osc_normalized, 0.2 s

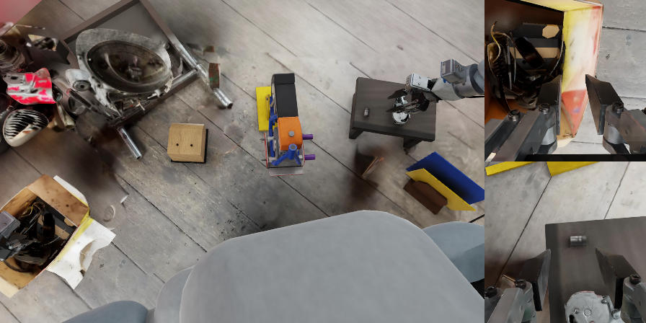R 411 -496 253, 21 45 -87, 91 -41 1, 42. L 238 578 302, 8 -9 -99, -72 -70 0, 22. Camera 102 32 1203, 24 -5 -97, -22 -98 0

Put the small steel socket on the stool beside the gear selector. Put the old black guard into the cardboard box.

[0.000, 0.002, 0.002, 0.000, 0.000, 0.000, 0.15, 0.004, -0.019, 0.047, 0.000, 0.000, 0.000, 0.55]
